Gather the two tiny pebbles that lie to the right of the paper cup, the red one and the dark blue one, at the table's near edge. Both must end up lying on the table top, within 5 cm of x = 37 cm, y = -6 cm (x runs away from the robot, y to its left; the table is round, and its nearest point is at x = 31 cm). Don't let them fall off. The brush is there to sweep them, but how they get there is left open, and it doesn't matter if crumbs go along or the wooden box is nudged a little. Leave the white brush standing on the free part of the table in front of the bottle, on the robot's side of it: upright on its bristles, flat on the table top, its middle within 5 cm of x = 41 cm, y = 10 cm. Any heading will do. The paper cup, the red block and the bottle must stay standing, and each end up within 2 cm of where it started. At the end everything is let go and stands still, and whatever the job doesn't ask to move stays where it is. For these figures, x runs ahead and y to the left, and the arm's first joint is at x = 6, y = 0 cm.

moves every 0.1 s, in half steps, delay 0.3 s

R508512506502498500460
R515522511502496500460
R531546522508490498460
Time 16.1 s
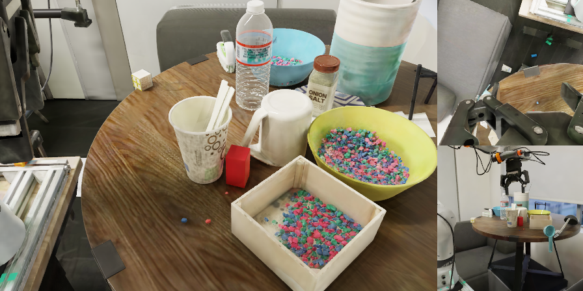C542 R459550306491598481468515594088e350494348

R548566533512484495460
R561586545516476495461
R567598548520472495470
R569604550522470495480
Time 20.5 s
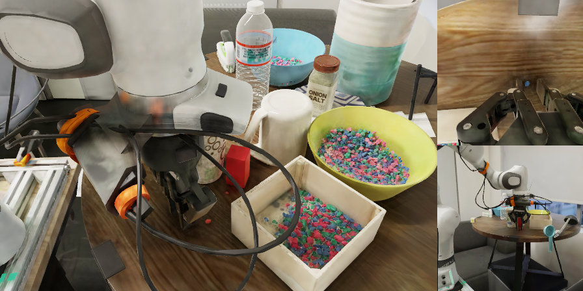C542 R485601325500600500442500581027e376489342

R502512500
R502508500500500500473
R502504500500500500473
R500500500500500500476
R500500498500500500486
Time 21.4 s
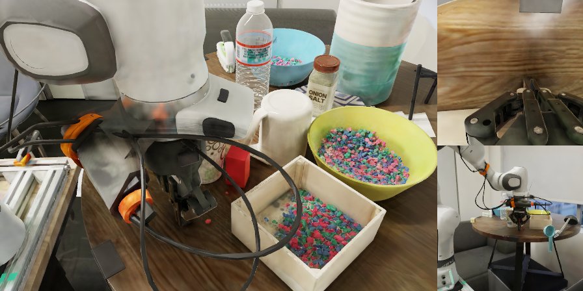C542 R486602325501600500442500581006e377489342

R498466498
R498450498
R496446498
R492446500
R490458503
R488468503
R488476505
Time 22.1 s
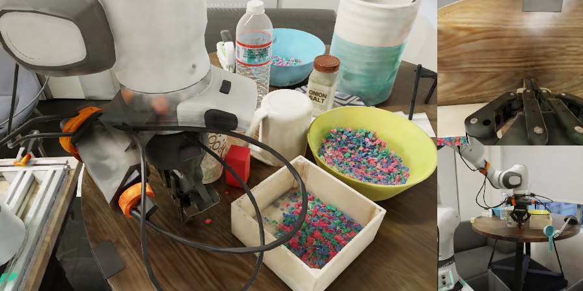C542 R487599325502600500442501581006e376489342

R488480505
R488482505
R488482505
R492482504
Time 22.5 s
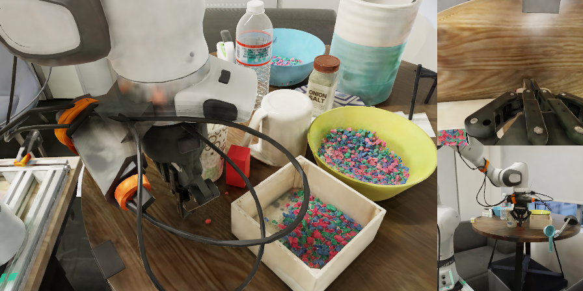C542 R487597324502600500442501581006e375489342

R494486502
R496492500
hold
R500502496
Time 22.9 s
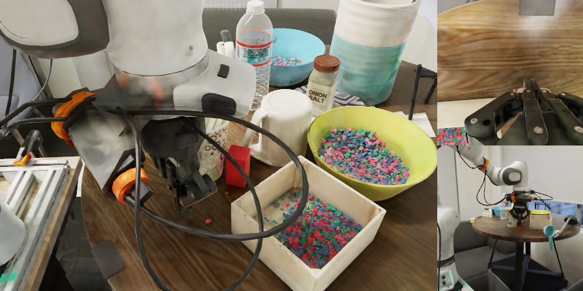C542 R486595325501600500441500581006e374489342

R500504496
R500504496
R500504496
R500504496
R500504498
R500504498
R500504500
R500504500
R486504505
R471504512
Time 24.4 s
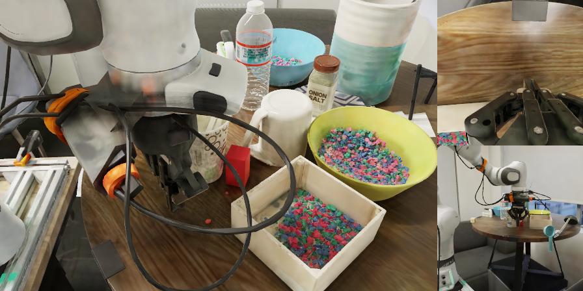C542 R482596327499600499442500581006e370490342

R379514551502502492495
R412524537502502492495
R443530525502502492495
R471528514502502494495
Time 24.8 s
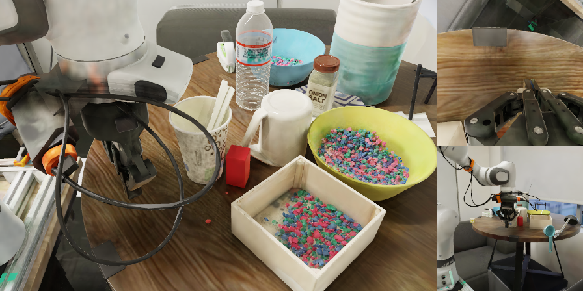C542 R466596333497600499442499582006e355493342

R490526507502500494495
R502518504502500494495
R506510502502500494495
R508504502502500494495
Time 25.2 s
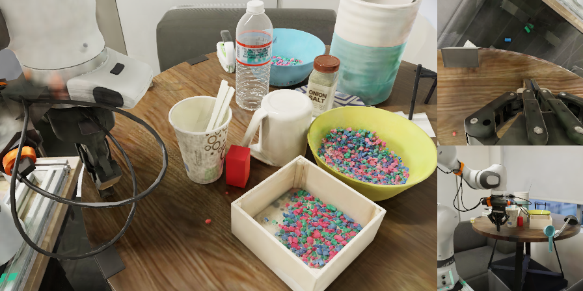C542 R456601337497600499443499582006e343498343

R510502501502500494495
R510502501502500494495
R510502501502500494495
R506502502
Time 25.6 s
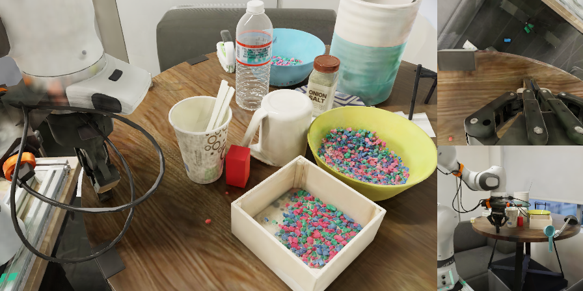C542 R455602337497600499443499582006e343498343

hold
hold
hold
hold
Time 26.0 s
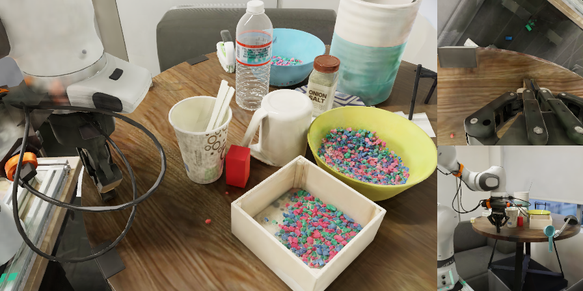C542 R456602337499600499443500582006e343498343

hold
hold
hold
hold
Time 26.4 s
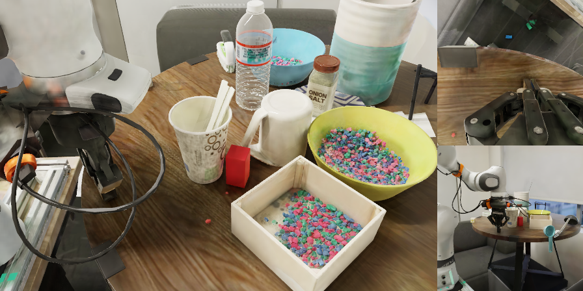C542 R457602337500600500443500582006e343498343

hold
hold
R498500502500500500515
R498500502500500500515
R500486500500500500514
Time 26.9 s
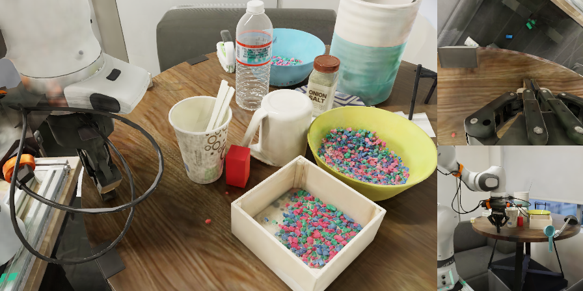C542 R456602337500600500443500582006e342498343

R502472500500500500505
R524450491504500494507
R545430481507500490507
R580430466515500481505
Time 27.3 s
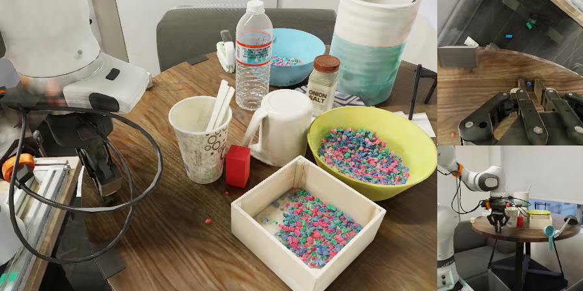C542 R456602337501600500443500582021e342499342

R606440456519500477500
R626456453523500473500
R637470450525500473500
R636480452519500479500
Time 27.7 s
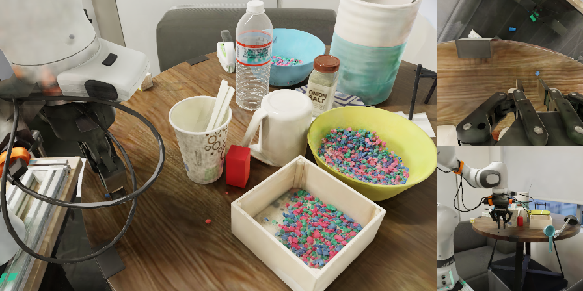C542 R462596334508600503444502583027e342499341

R629484451513498485500
R610486460506498494500
R592488469
R567490480
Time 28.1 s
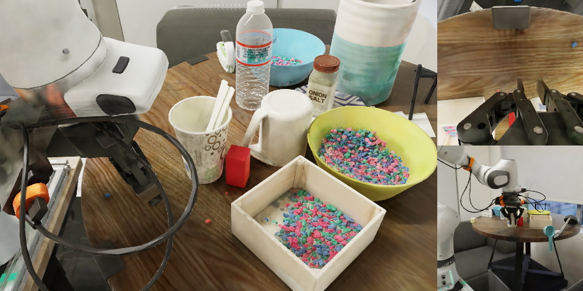C542 R478591327523596514445501584027e349496337

R547490489
R534490494
R528488496
R524488499
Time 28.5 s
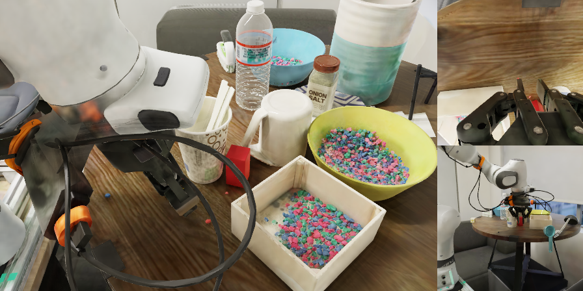C542 R487591323524596515446500584027e359493335

R524488499
R520492499
R514496497
R506500500
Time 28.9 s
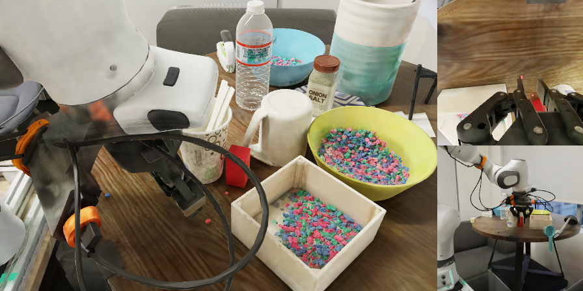C542 R489590323524596515445501584027e362492335

hold
hold
R496500500
R496498500
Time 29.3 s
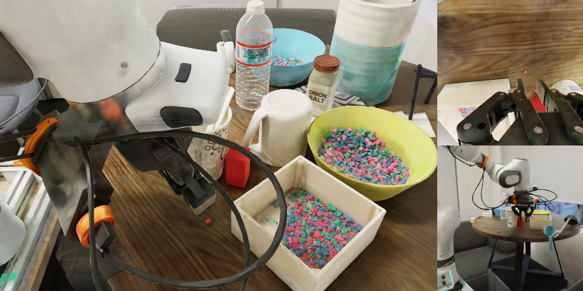C542 R492590322525596516445501583027e364492335

R496498500
R496498502
R496498502
R496498502
R496498502
R496498502
R498512502
R498526504
R504542508
R513556509
R521560509
R525560509
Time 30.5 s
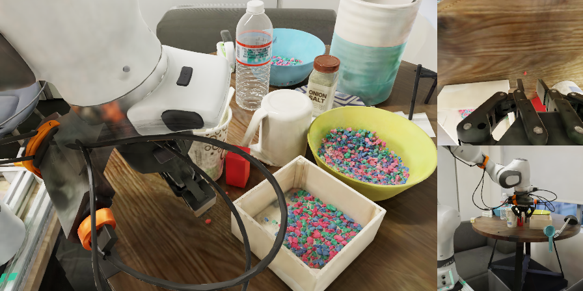C542 R491591323524596516445500583027e365491335

R524550507
R522540505
R518528501
R516520497
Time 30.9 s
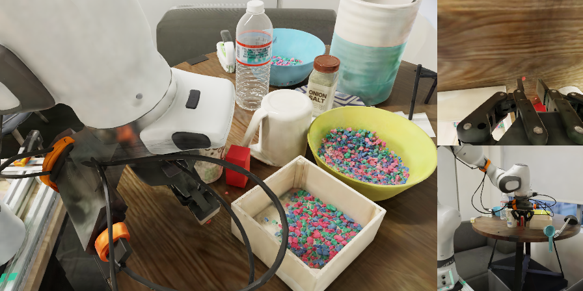C542 R492597325523596517444499583027e369491335

R512514495
R510512495
R510510495
R510510495
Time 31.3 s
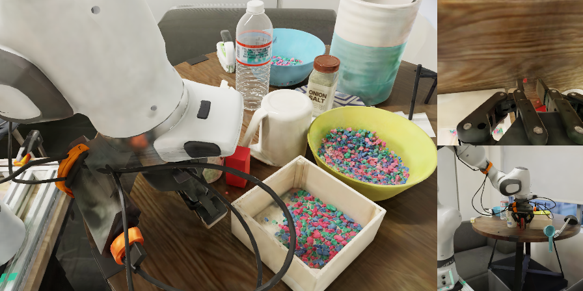C542 R494600326523596517444499583027e372490336

R508510498
R504510498
R502506500500500500473
R500502500500500500473
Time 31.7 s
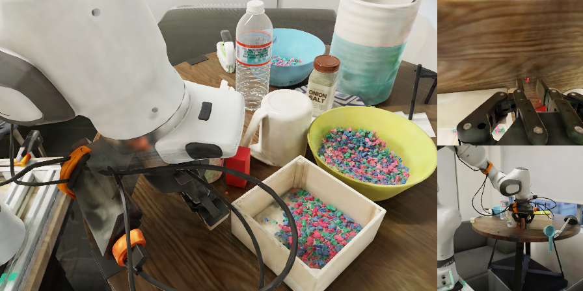C542 R495601325524596516445500583027e373490336

R498498500500500500476
R498498500500500500486
hold
hold
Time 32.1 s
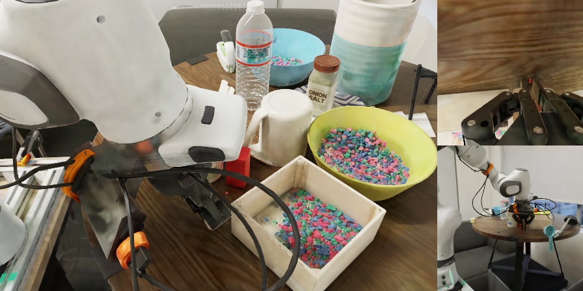C542 R495602325524596516445500583010e374490336

R492490496
R485482491
R479466487
R471450484
R469448484
R471448488
R477460491
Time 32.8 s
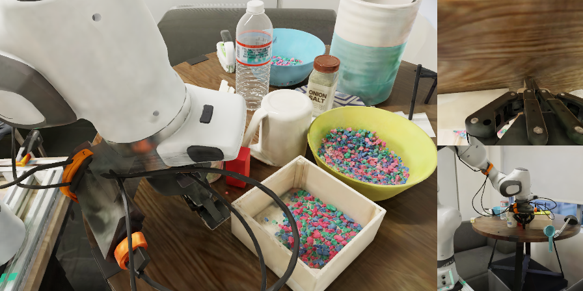C542 R495601324525596516445501583004e373490336

R482474495
R484482497
R486488497
R486490497
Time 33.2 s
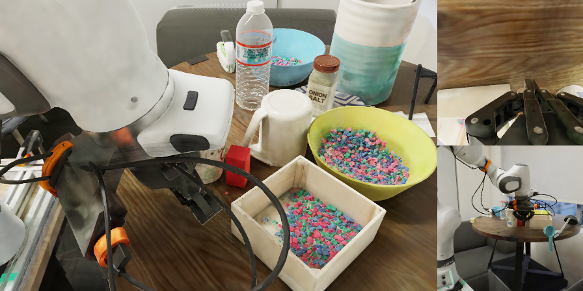C542 R493595323526595517444500583004e368491335

R486488495
R490488497
R494490496
R498494498
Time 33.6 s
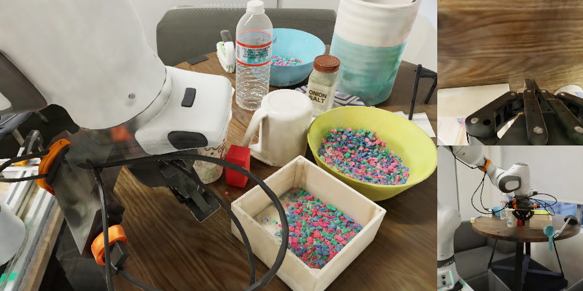C542 R492595323526595517444500583004e367491335

hold
hold
hold
hold
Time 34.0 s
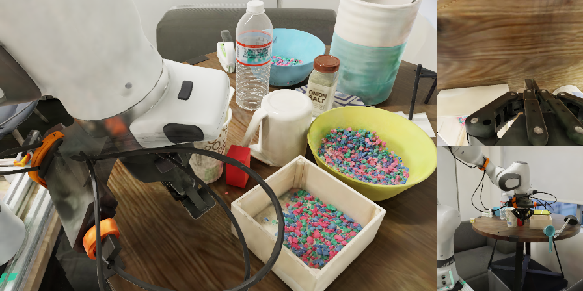C542 R491593323524596516445500583004e366491335

R487502511500506504496
R473502520498512506496
R444504539495530516496
R419504557491546523496
R394504572490560529496
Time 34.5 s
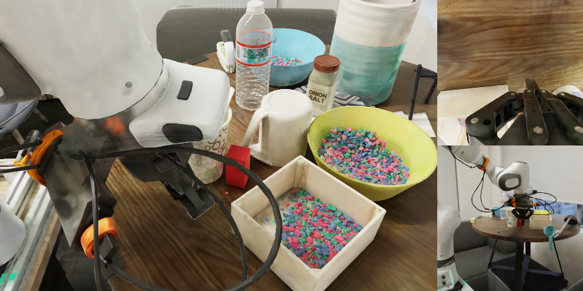C542 R491594323523596515446500584004e365491336

R380504579488568531496
R384516572490564529496
R393526564489556525496
R424538540495536514496
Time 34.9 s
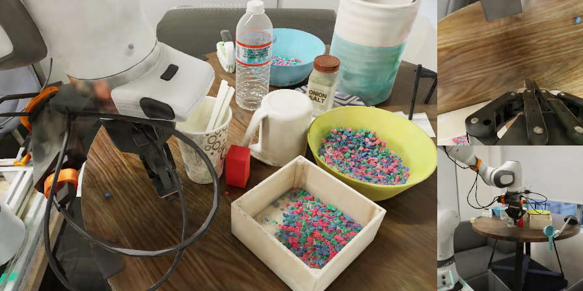C542 R480594331512599507467498594004e360492341

R449544523496520506496
R472542510500510500496
R486536505
R498526502
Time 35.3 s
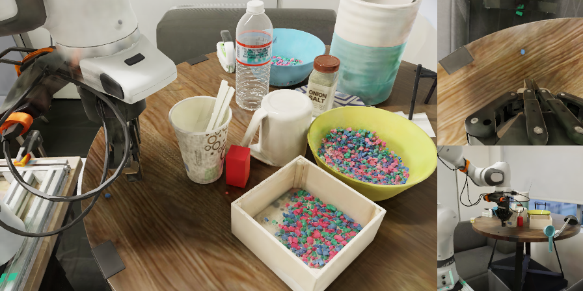C542 R467597340500600500492500600004e352494346

R502516502
R506512502
R506508502
R506508504
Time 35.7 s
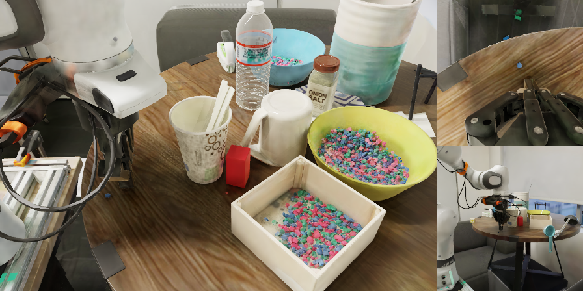C542 R463601341498600499496500600004e352494346

R506508504
R504508502
R502506502
hold
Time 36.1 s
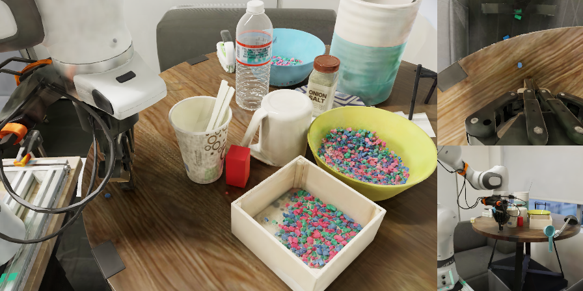C542 R464601341499600499496500600004e352494346

hold
hold
hold
hold
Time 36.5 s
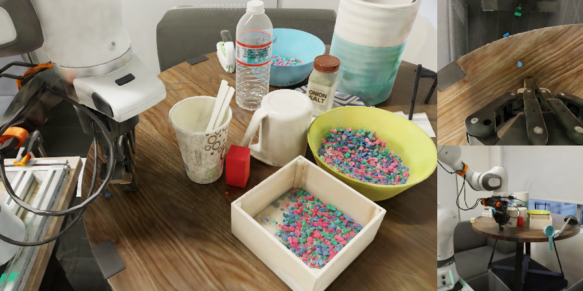C542 R464602341500600500496501600004e351494346

hold
R500500500500500502516
R500498500500500502516
R500482502500500502515
R500466504500500502506
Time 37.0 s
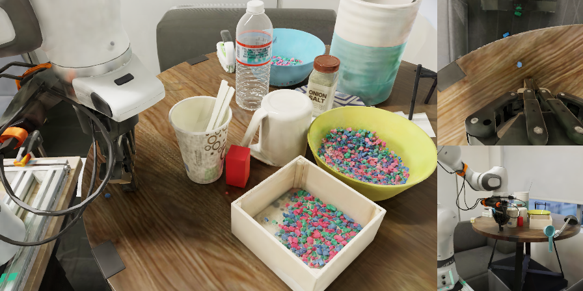C542 R464602341501600500496500600004e351494346

R508438528500508502522
R511414553502516502522
R521406595502538502522
R529408629502556504515
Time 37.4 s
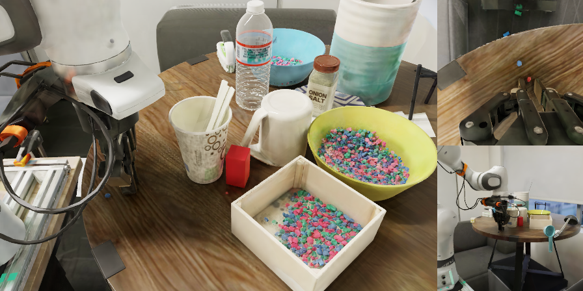C542 R464601341501600499496501600020e351494347

R534422650502568504506
R537434660502574506500
R545448662504576508500
R553458663505578510500
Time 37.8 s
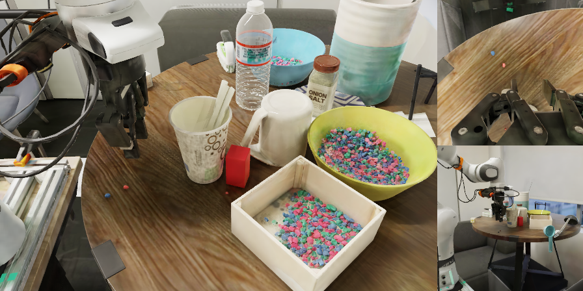C542 R468589353503600499515500599042e349495349

R563470663505578512500
R569480664505578512500
R575488662507580512500
R579492662507580512500
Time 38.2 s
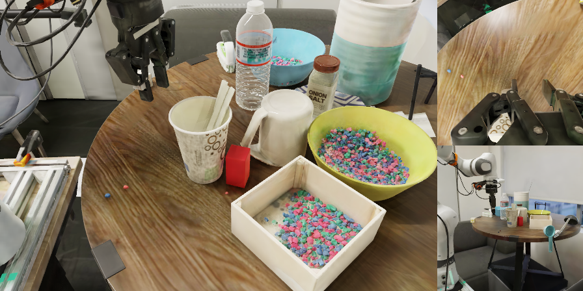C542 R474580376506600498551499586042e354493354

R583494662507580512500
R587496663507580512500
R589496661507578510500
R589496661505576510500
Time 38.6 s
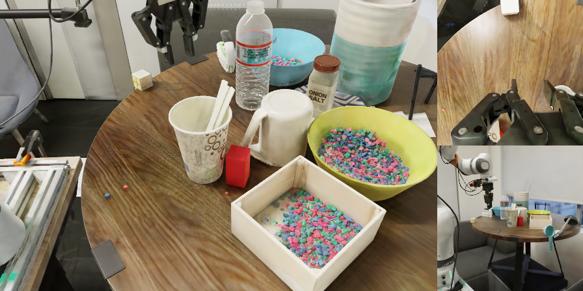C542 R483578399505600498580497559042e368490358

R584498650505556512500
R578498638503538512500
R562500609503522512500
R549502587503512512500
